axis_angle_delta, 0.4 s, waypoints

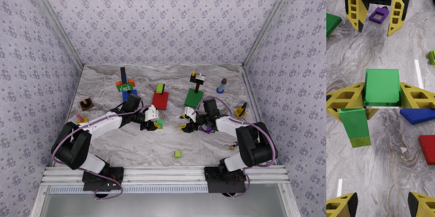R 255 -92 84, 14 86 -49, 98 -17 -2, 53. L 235 25 116, 2 -82 -57, -100 -3 0, 31. Camera -169 -1 957, 50 0 -86, 0 -100 -1

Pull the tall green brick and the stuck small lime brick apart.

right position: -2.8 2.5 0.8; rotation: 0.44 0.08 0.89 12.8; gripper: 5.3
left position: 0.0 0.0 0.0; rotation: 0.66 0.70 -0.28 0.1; gripper: 2.0
